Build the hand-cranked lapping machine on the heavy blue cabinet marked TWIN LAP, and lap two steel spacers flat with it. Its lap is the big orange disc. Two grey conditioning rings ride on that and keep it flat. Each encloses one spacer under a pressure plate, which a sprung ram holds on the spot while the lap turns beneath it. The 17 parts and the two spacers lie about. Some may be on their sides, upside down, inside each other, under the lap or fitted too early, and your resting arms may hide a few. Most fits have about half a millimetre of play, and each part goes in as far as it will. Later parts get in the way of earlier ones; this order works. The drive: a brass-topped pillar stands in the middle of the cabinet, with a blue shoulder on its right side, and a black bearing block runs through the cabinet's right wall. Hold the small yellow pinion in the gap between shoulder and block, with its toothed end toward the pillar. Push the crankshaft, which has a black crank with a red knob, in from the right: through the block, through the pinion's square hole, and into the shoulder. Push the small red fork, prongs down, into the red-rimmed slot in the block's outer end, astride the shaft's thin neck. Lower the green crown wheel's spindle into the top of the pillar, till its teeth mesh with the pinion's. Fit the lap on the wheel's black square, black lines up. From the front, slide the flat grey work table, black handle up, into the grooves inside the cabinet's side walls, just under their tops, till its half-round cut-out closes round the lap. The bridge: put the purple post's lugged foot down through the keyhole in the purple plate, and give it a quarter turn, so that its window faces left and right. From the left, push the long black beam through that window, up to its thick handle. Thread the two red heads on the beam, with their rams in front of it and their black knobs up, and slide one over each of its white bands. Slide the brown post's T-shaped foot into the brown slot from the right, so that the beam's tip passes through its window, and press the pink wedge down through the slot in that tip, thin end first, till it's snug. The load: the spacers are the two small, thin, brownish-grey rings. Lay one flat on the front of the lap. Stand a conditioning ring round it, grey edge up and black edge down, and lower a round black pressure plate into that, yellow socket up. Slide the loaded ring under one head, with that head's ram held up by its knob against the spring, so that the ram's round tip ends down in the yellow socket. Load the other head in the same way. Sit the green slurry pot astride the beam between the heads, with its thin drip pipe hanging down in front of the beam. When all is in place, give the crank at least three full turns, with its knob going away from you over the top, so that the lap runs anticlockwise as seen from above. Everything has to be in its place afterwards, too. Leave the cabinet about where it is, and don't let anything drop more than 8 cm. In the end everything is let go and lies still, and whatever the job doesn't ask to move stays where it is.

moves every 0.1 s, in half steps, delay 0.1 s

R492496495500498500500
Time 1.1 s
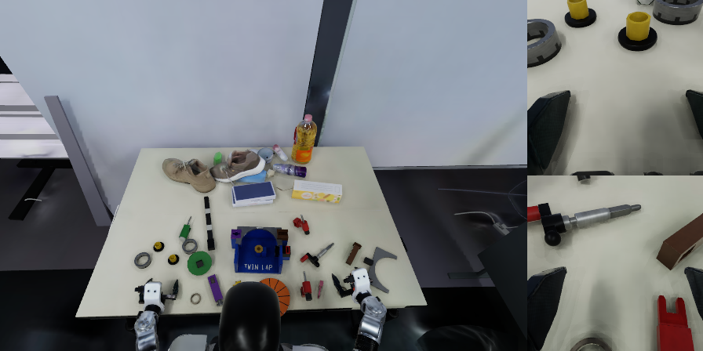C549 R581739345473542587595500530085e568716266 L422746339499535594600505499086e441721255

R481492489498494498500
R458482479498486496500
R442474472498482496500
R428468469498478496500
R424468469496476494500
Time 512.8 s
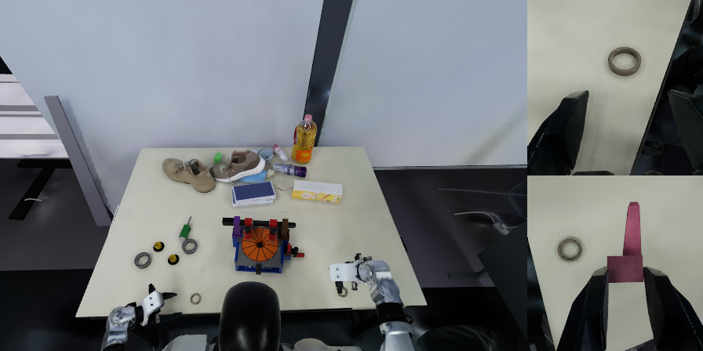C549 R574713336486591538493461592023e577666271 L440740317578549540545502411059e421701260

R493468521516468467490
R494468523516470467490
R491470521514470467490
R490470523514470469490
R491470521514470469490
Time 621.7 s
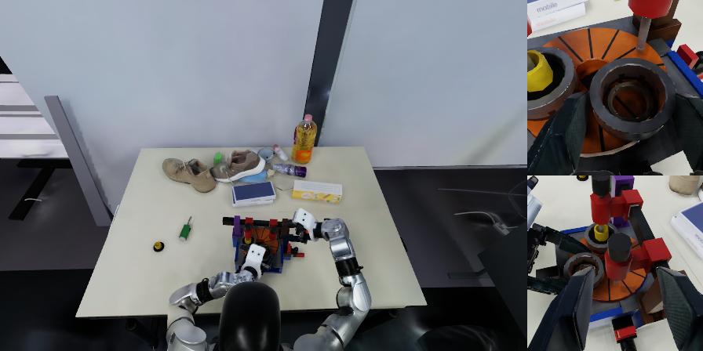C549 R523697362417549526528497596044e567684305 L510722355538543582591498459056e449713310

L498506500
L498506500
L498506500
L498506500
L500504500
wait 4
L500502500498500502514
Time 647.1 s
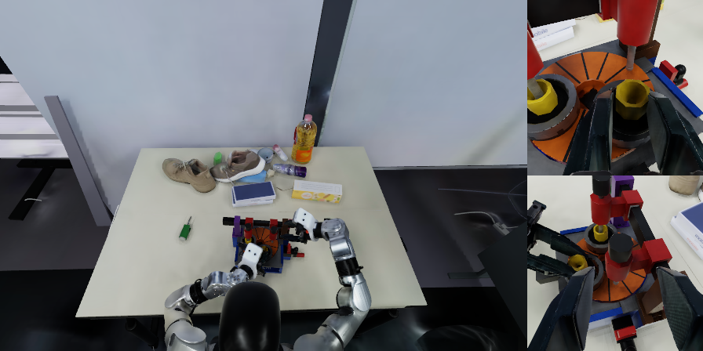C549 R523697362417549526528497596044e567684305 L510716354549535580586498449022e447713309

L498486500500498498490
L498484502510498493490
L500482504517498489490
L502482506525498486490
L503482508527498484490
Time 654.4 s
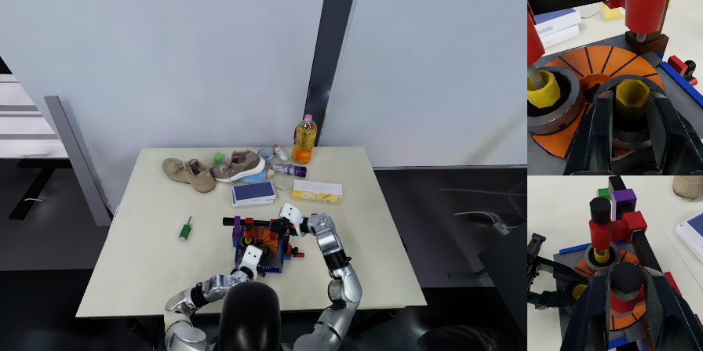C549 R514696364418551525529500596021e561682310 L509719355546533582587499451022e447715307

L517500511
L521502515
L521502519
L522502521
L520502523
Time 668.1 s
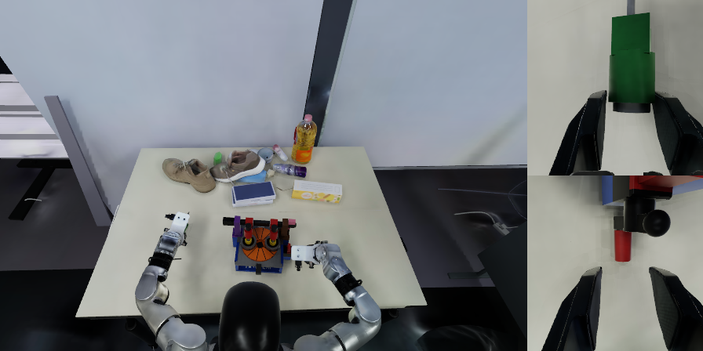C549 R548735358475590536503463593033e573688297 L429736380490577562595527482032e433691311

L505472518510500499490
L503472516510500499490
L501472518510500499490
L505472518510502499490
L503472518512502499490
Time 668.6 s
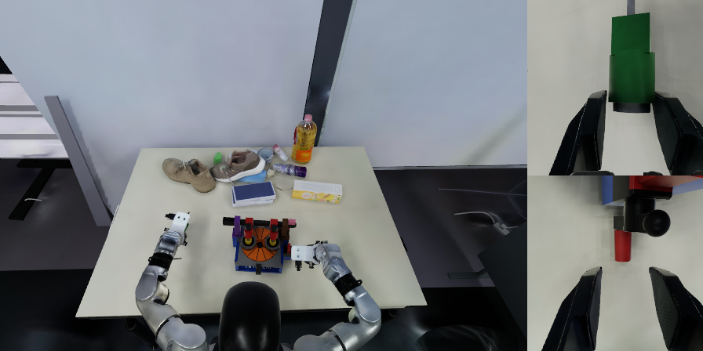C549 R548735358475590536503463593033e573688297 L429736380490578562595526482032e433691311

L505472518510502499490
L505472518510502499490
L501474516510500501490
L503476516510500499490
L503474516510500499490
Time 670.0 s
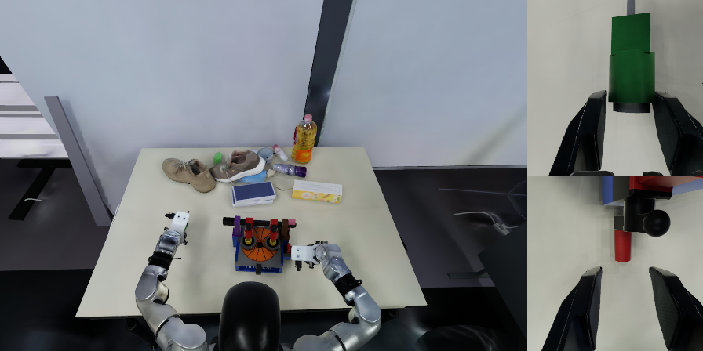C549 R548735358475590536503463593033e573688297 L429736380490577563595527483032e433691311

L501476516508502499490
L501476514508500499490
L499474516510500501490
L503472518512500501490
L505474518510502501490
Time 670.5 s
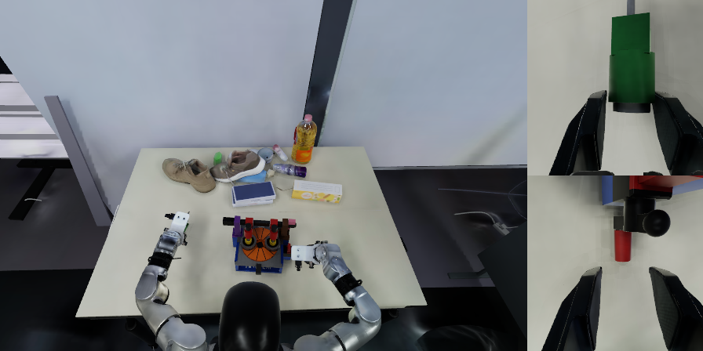C549 R548735358475590536503463593033e573688297 L429736380490578562595526482032e433691311

L505474516510502499490
L503476516510502499490
L503476516510502499490
L503476516510502501490
L501476516510500501490
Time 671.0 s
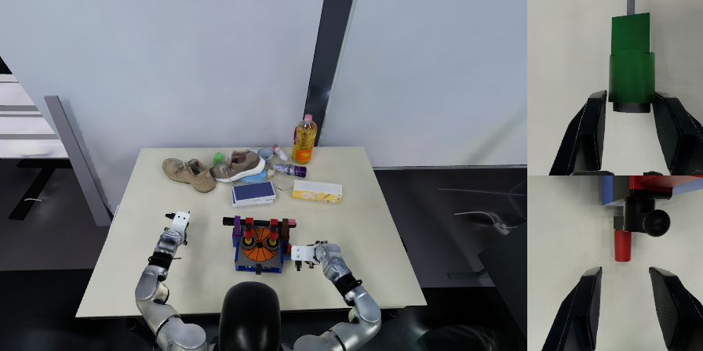C549 R548735358475590536503463593033e573688297 L430736380491577563595526482032e433691311

L501476514510500501490
L501476514508500499490
L505476514508502499490
L503476514508500499490
L503474516510502499490
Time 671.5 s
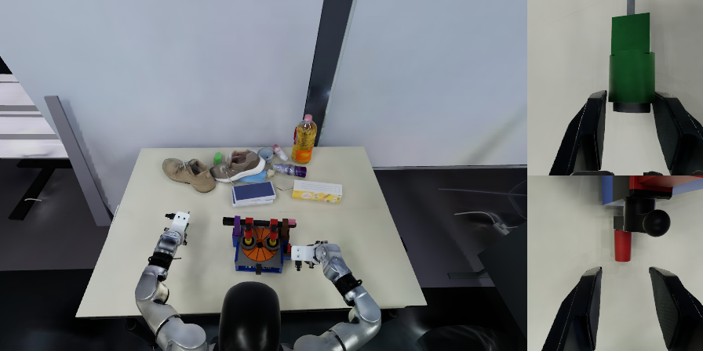C549 R548735358475590536503463593033e573688297 L429736380490578562595526482032e433691311

L503474516510502499490
L503474518510502499490
L501474518510500501490
L501474518510500501490
L503474518510500501490
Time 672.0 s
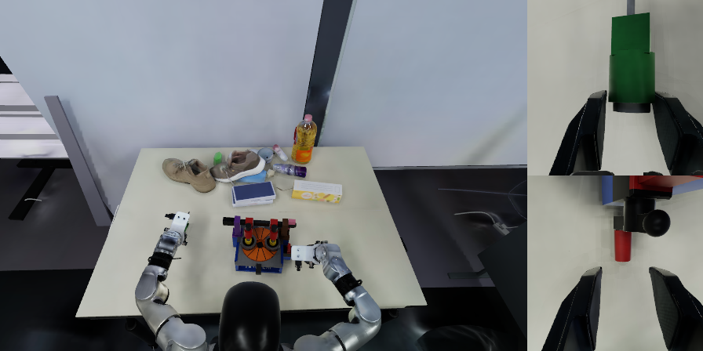C549 R548735358475590536503463593033e573688297 L429736380491578562595526482032e433691311

L503474518510502501490
L503474518510502499490
L503472518510502499490
L501472518512500501490
L501472518512500501490
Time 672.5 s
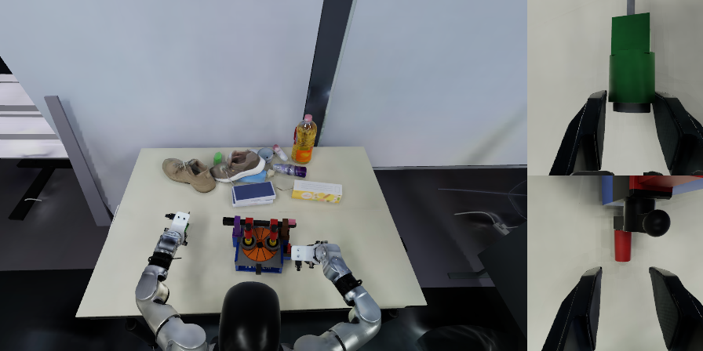C549 R548735358475590536503463593033e573688297 L430736380491578562595525482032e433691311

L503472518510502501490
L503474516510502499490
L503474516510502499490
L501474516510500501490
L501474516510500501490
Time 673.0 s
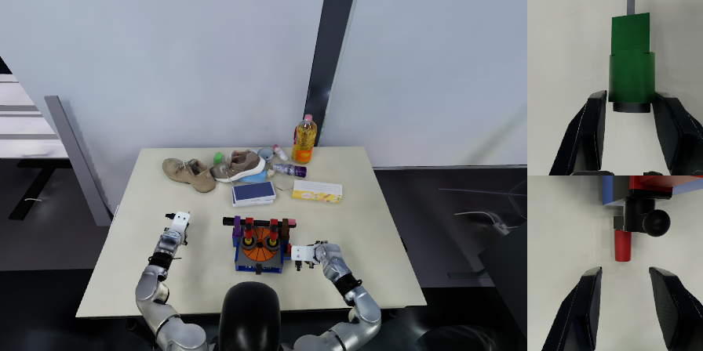C549 R548735358475590536503463593033e573688297 L430736380491578562595526482032e432691311

L503470514514504501490
L507468512516508499490
L513462507522516498490
L516456505528522498490
L520446503536530499490
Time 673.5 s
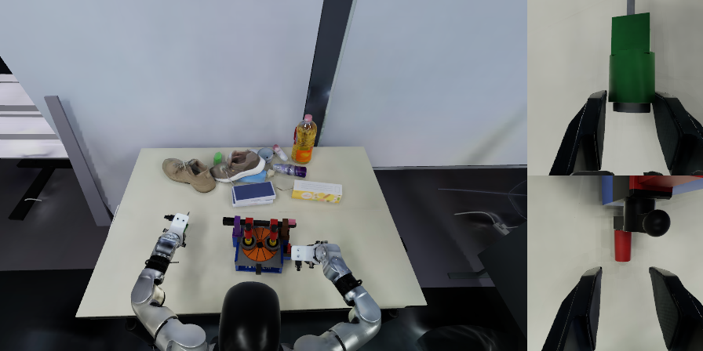C549 R548735358475590536503463593033e573688297 L429735378492575566594528479032e430691307

L528438502540538497490
L538434501540542497490
L536428499540544501490
L534428498538544505490
L534426498539544509490
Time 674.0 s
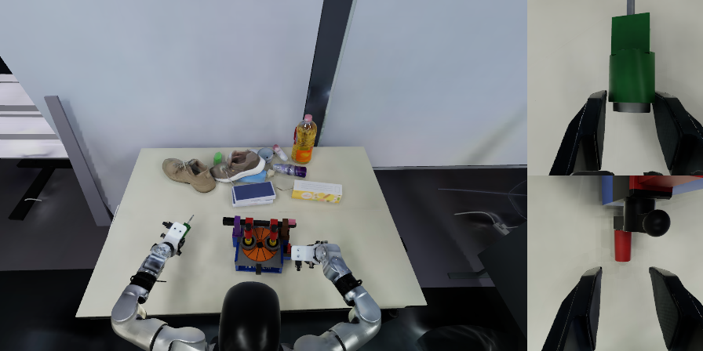C549 R548735358475590536503463593033e573688297 L432731374511563577586533461032e422689296

L534428494535542512490
L531426492535542516490
L533430490531542520490
L531430490532542522490
L533432490530540524490
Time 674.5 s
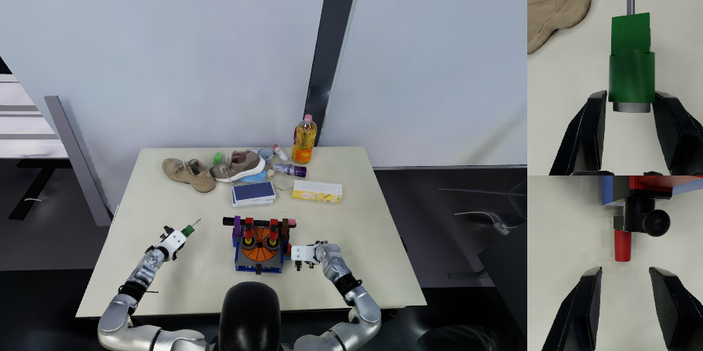C549 R548735358475590536503463593033e573688297 L436723369528552581568548445032e419684289

L531436488528538526490
L531438488526536530490
L533440488526534532490
L533442488524534532490
L535444487524534532490
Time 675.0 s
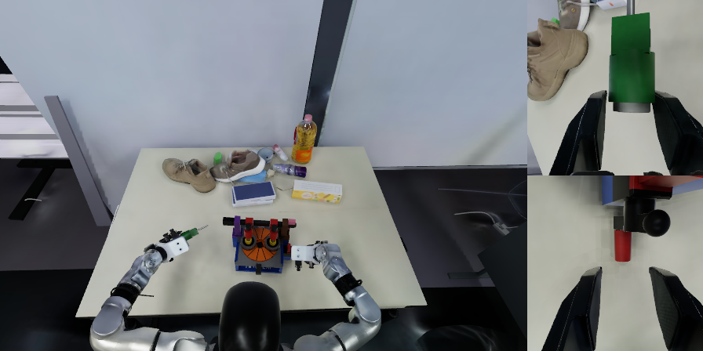C549 R548735358475590536503463593033e573688297 L440715365538549578540568438032e419677286

L533446488524532532490
L535448485525532534490
L535450487523532534490
L535452487521532535490
L537452487523530534490
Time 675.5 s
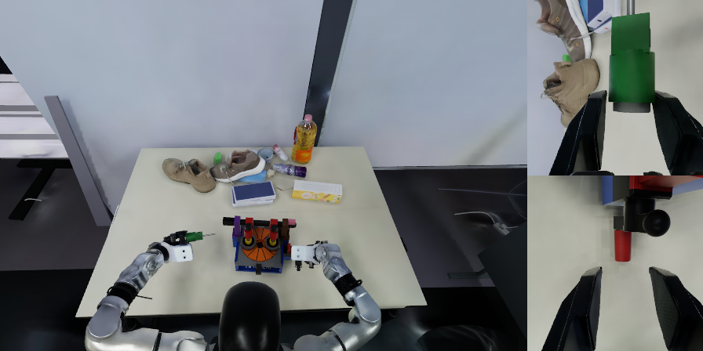C549 R548735358475590536503463593033e573688297 L445708361542551575508580441032e420670284

L537450487523530534490
L541454487523532534490
L541454489523532534490
L541456489521532535490
L541456489521532535490
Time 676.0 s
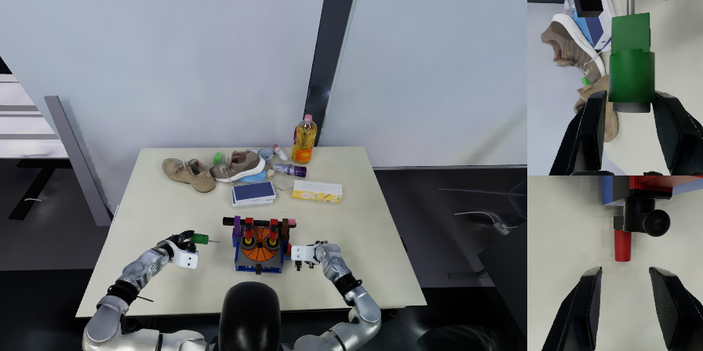C549 R548735358475590536503463593033e573688297 L451702358543554572475584452032e421665282

L543458489521532535490
L543458489521532537490
L545460489521532535490
L545460489521532535490
L545462489523534534490
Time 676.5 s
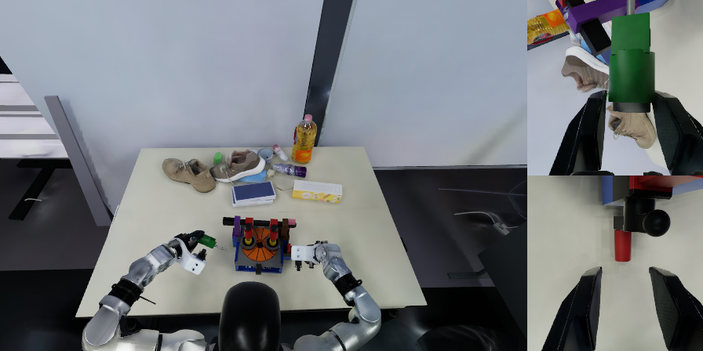C549 R548735358475590536503463593033e573688297 L458698356544558568448578467032e422665282

L545462489523534534490
L545464489523532534490
L543468489523532536490
L543480487521532537490
L543488487519532537490
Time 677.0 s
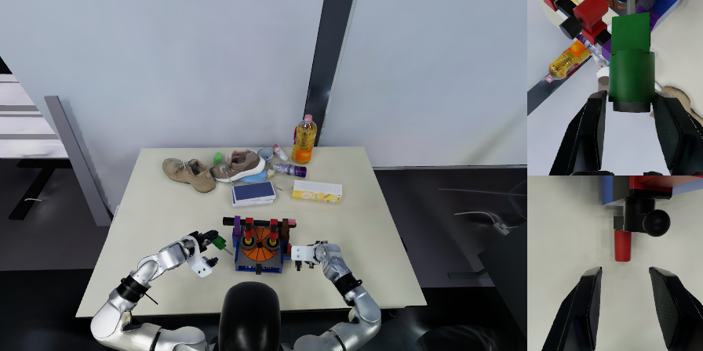C549 R548735358475590536503463593033e573688297 L470691353547560565424564495032e420675291

L547488489519530535490
L551488488518532533490
L553490488520532531490
L553490490520532531490
L558490492522530530490
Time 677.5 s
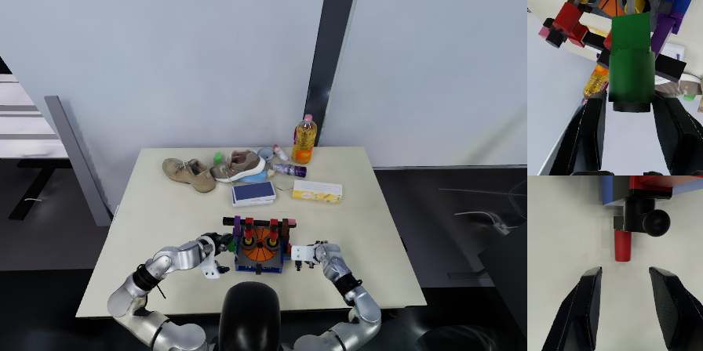C549 R548735358475590536503463593033e573688297 L481688351548562562413544523032e425678302

L562490494524532528490
L562492500524530528490
L564494503526530528490
L563494514526524526490
L560496522526520524490
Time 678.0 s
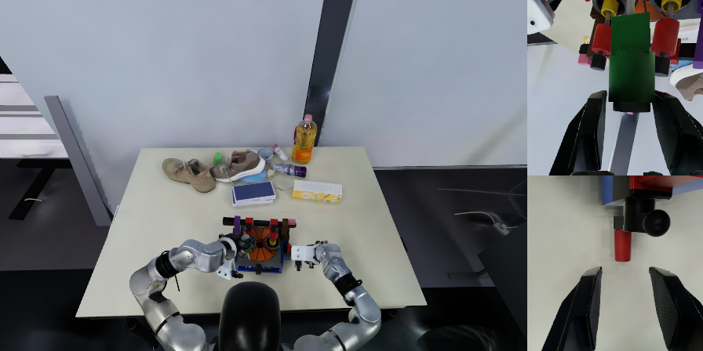C549 R548735358475590536503463593033e573688297 L496688349550562560415520549032e435676313

L551494534522512523490
L541494541519506519490
L528494550515498515490
L516494555513490509490
L510492557510484505490
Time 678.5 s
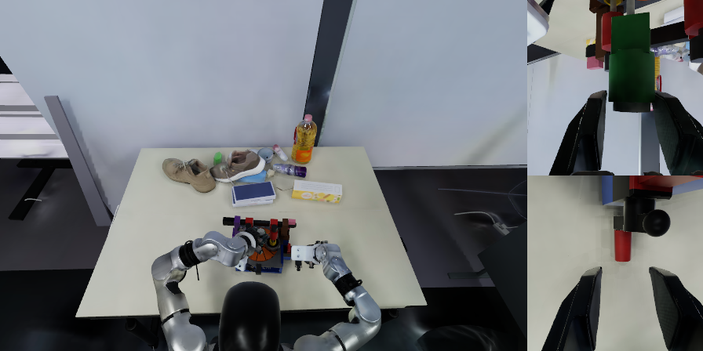C549 R548735358475590536503463593033e573688297 L507689357545562564417502556032e446674320

L504488554508480503490
L505484536506486500490
L502484530504486498490
L502484528504486498490
L504482528504484498490
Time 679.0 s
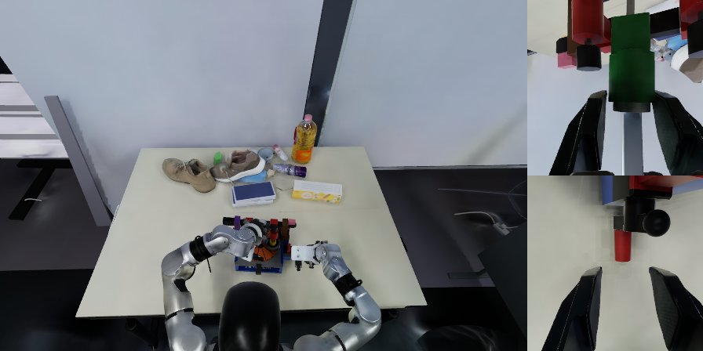C549 R548735358475590536503463593033e573688297 L507691365536562570411500546032e451674322

L501482520506488498490
L503482518506490498490
L503480516504490498490
L503482518504490496490
L503480514504492496490
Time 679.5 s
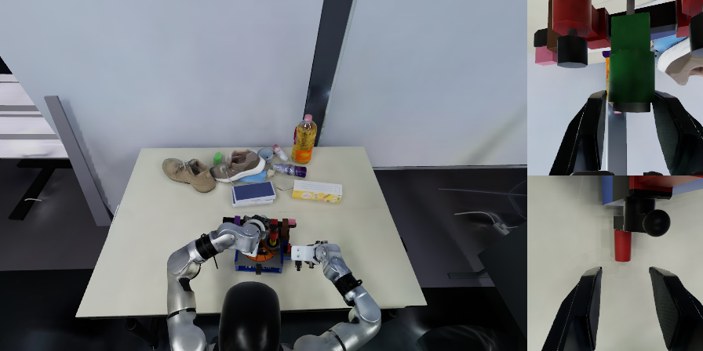C549 R548735358475590536503463593033e573688297 L507691370528563573406500535032e455674323

L505480512504494498490
L505482510504494498490
L505480508506496498490
L504478504506500498490
L506480502506502500490
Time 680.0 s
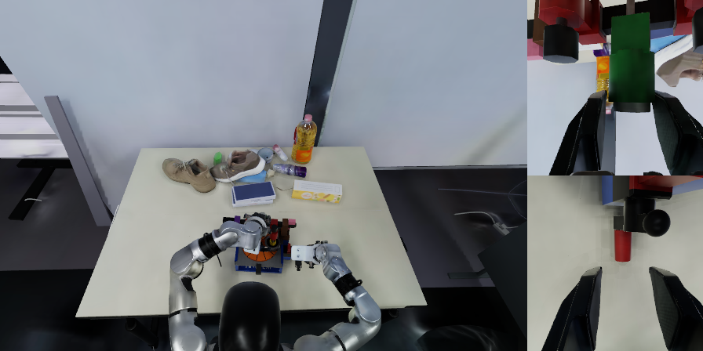C549 R548735358475590536503463593033e573688297 L507691372524563574404502529032e457674323

L506480500506504500490
L506478500506504500490
L506478498506504498490
L506478500506502498490
L506478500506502498490
L506480500506504500490
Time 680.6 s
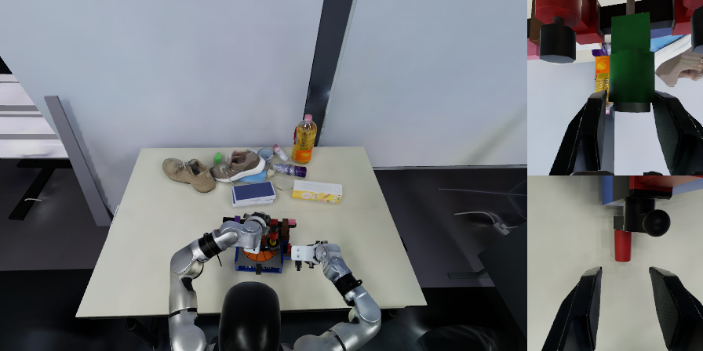C549 R548735358475590536503463593033e573688297 L507691373523563574404502529032e457674323

L508480497506504500490
L506480498506504500490
L506480498504504500490
L508480497504504498490
L506480504
L507480510502504500490
L507480514
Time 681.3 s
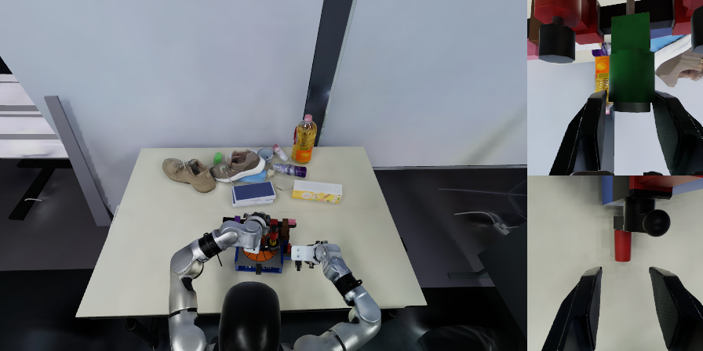C549 R548735358475590536503463593033e573688297 L507691373523563574404502529032e457674323

L505482516502504500490
L503484516502502500490
L505482512
L507482508
L507482508
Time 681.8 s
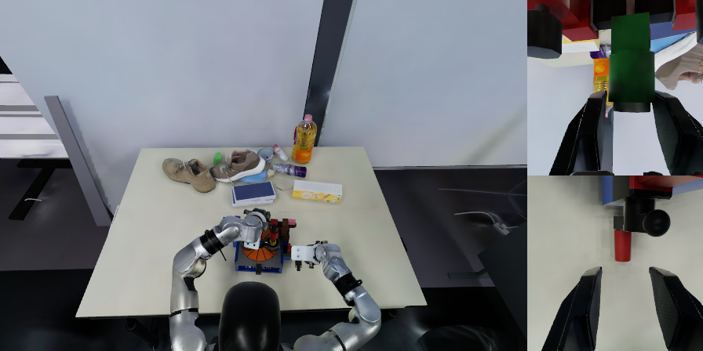C549 R548735358475590536503463593033e573688297 L507692376523565573404502528032e459672323

L508480503504504500490
L508478501504504500490
L508478499504504500490
L508480497504506500490
L508480497506506500490
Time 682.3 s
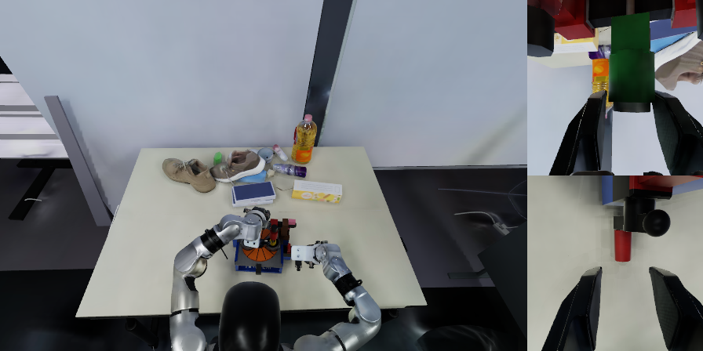C549 R548735358475590536503463593033e573688297 L506692377522565572404502528032e460672323

L508478497506504500490
L506478500506504498490
L506478498504504498490
L506478498504504498490
L506480498
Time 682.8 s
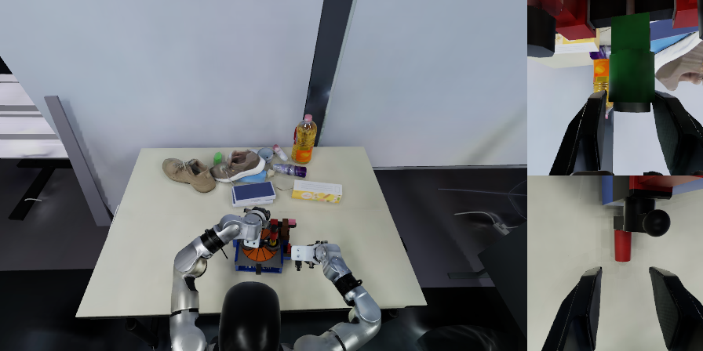C549 R548735358475590536503463593033e573688297 L507692377523565572404502529032e460672323

L508480497506504500490
L508478497506504500490
L506478498
L506482498
L506482498504502500490
L506488498
L506492498
L508498497
L508500497
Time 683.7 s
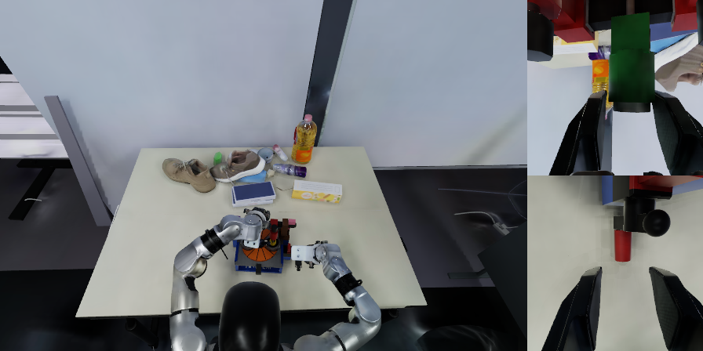C549 R548735358475590536503463593033e573688297 L506693377522565572404502528032e459672323

L508496497
L508496497
L506500498
L506502498
L506504498
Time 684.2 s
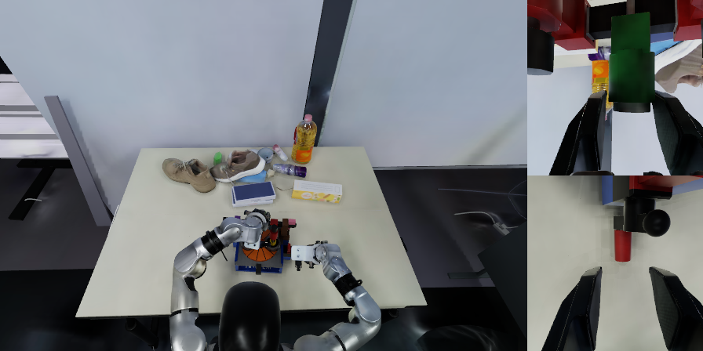C549 R548735358475590536503463593033e573688297 L507695377522565573404502528032e459674324

L506502498
L504498498
L504496498
L504496498
L504494498
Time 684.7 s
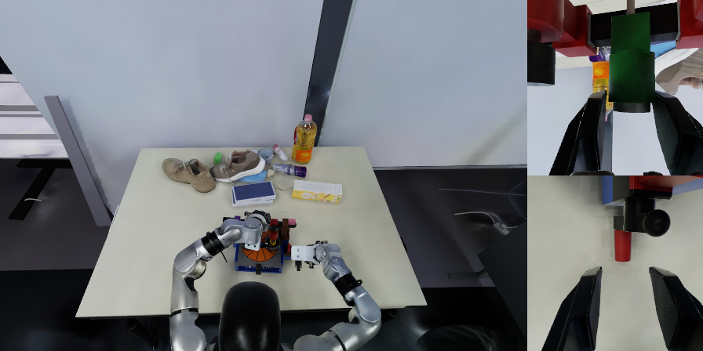C549 R548735358475590536503463593033e573688297 L507696377523564573404502528032e459675324

L504494498
L504494498
L504492498
L504492498
L502494498
L502492500
L504492500
L502492500
L504490498
L504490498
L504492498502502498506
L504494500
L504496500
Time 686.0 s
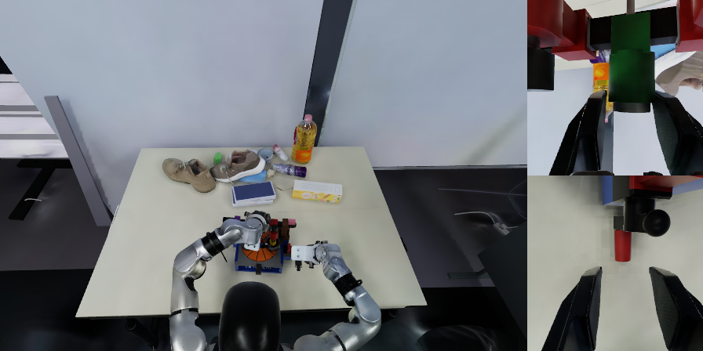C549 R548735358475590536503463593033e573688297 L507697377523565573404502528032e459675324

L504498500
L504498500
L504500500
L502498500502502500514
L502494500500502500513
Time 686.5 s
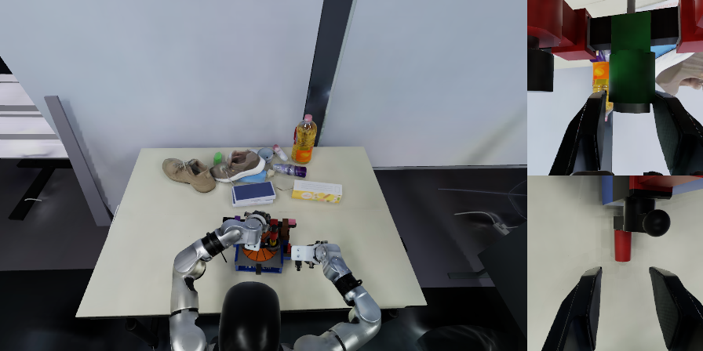C549 R548735358475590536503463593033e573688297 L507697378523564573404502528034e458675324

L502490500502502500508
L504486498
L506484498
L506484500
L506480494
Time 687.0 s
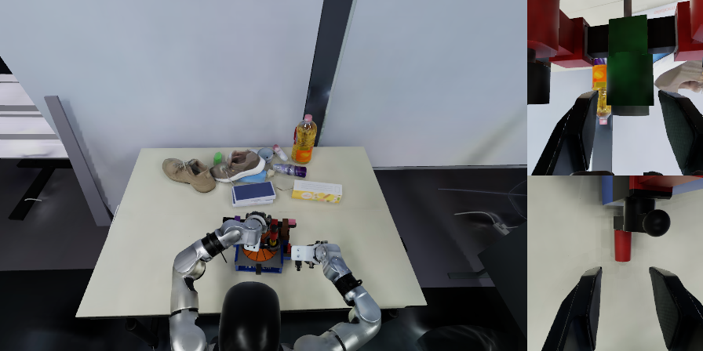C549 R548735358475590536503463593033e573688297 L506699377522565573404502528044e458676324

L503476490
R500506504 L500466478
R498510506 L498458468
R499522512 L495450454504506496500
R497530516 L492446442504506496500
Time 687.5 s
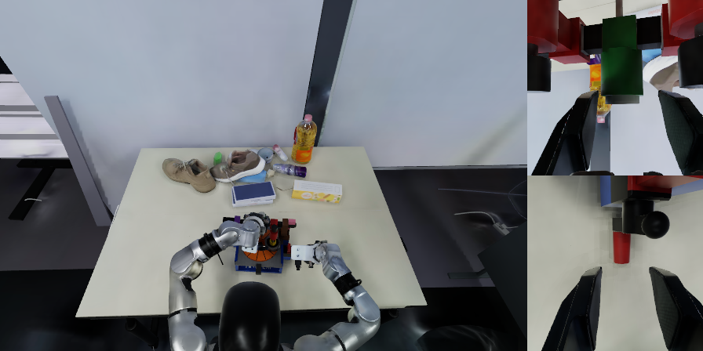C549 R547736359474589536504463593033e572689298 L504696374521565573404501527044e455675323

R497538518 L478450439507508487500
R499538518 L467456438512510477500
R499534514 L452460443518512469500
R499530510 L452460445522516464500
R498520506 L471464460520514470500
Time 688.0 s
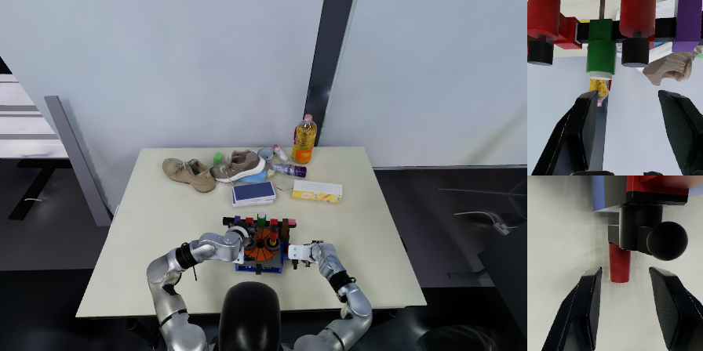C549 R546742362474589536504463593033e569692301 L494690364529558576405510529044e440677317

R498514504 L468470466522514470500
R500512502 L458474469524514466500
R498508502 L456474479522508474500
R500506500 L469474484526514472500
R500504500 L459486493526514470500
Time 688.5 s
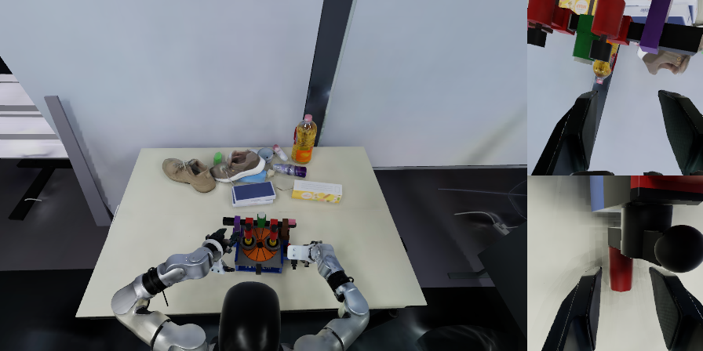C549 R546745363474589537504463593033e568694302 L483691357545543578411528536044e424680300

L450496498522508476500
L460472499532512472500
L456478501534514468500e513408453
L456476503532510472500e520414476
L467458510536510473500
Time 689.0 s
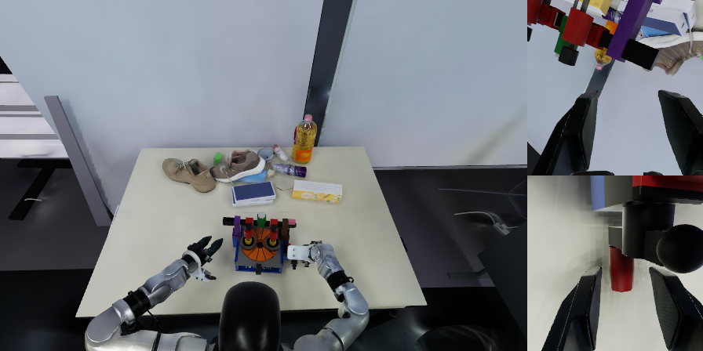C549 R546745363475590537504463593033e568694302 L469698355554528579418541541044e419673283

L464472507526508472500
L456510503513504481500
L464510503511502487500
L472508502509502489500
L484504499506504496500
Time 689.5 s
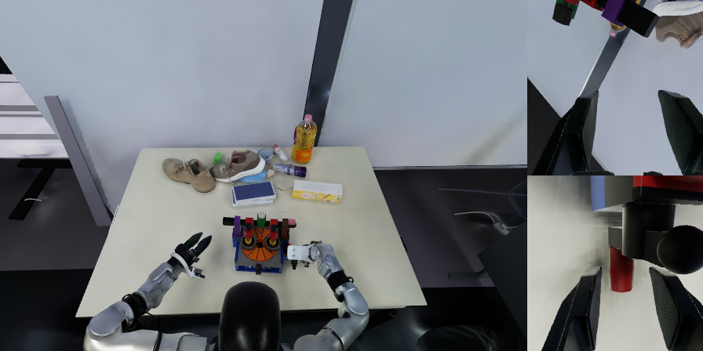C549 R546745363475590537503463593033e568694302 L462696357559507580427547550044e419671283

R500502500500500500495 L486502499504504496500
R500502500500500500495 L488502499504504496500
R500500500500500500492 L484502501506502496500
R500500500500500500492 L484504501506502494500
R500498500500500500492 L486504501504502496500
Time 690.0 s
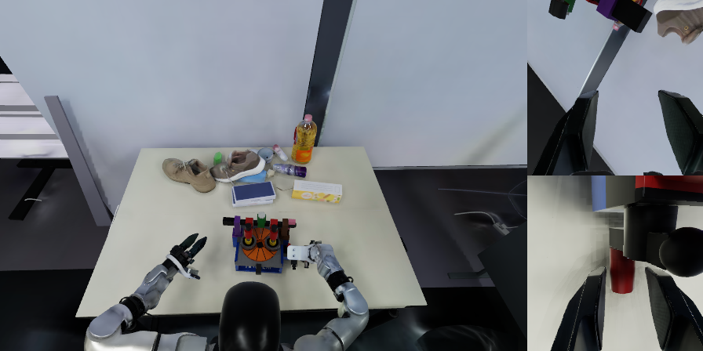C549 R546745363475590536503463593025e568694302 L458697356561501579431549553044e418675282

R500498500500500500492 L492502501
R502498500500500500492
R502498500500500500492
R502496500500500500493
R502496500500500500495
